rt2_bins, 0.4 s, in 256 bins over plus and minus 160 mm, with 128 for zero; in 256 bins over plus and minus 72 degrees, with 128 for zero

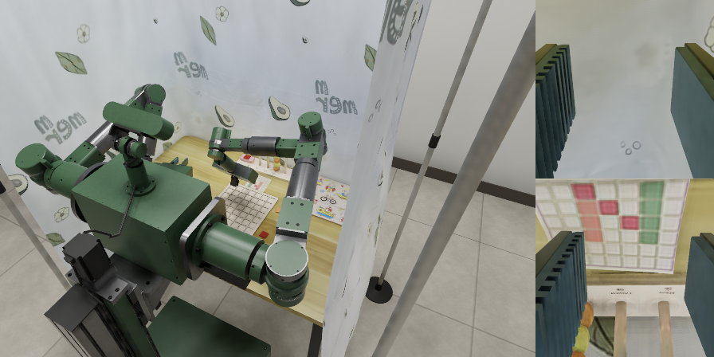R 490 19 74, 59 -2 -81, 4 100 0, 34. L 426 278 110, 92 28 -27, -29 96 0, 33. Camera -395 -529 997, 66 34 -67, 46 -89 0

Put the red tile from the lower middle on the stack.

0 63 76 125 128 133 126 157 128 128 128 128 128 128 161
